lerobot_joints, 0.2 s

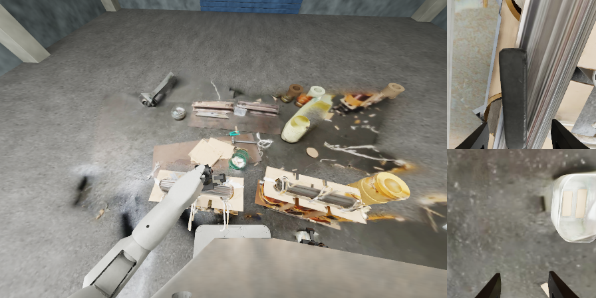R joints 31 -30 9 59 -36 -21 5, 76 -480 183, 14 0 -99, -14 -99 -2, 36. L joints 0 30 -33 -106 -64 43 88, 382 152 511, 0 0 -100, -99 -13 0, 47. Torso joints -473. Base. Camera 161 59 1291, 51 0 -86, 0 -100 0
{"right_j1.pos": 30.6, "right_j2.pos": -29.8, "right_j3.pos": 9.2, "right_j4.pos": 59.0, "right_j5.pos": -35.9, "right_j6.pos": -20.8, "right_j7.pos": 5.2, "right_grip.pos": 40, "left_j1.pos": -0.4, "left_j2.pos": 30.2, "left_j3.pos": -32.7, "left_j4.pos": -106.2, "left_j5.pos": -64.3, "left_j6.pos": 43.5, "left_j7.pos": 88.0, "left_grip.pos": 53, "t1.pos": -473.1, "forward.pos": 0.0, "left.pos": 0.0, "turn_left.pos": 0.0}

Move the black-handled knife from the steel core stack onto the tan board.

{"right_j1.pos": 30.6, "right_j2.pos": -29.8, "right_j3.pos": 9.2, "right_j4.pos": 59.0, "right_j5.pos": -35.9, "right_j6.pos": -20.8, "right_j7.pos": 5.2, "right_grip.pos": 41, "left_j1.pos": -0.9, "left_j2.pos": 28.4, "left_j3.pos": -31.0, "left_j4.pos": -104.9, "left_j5.pos": -65.3, "left_j6.pos": 41.7, "left_j7.pos": 87.4, "left_grip.pos": 53, "t1.pos": -473.1, "forward.pos": -0.3, "left.pos": -0.2, "turn_left.pos": 0.0}
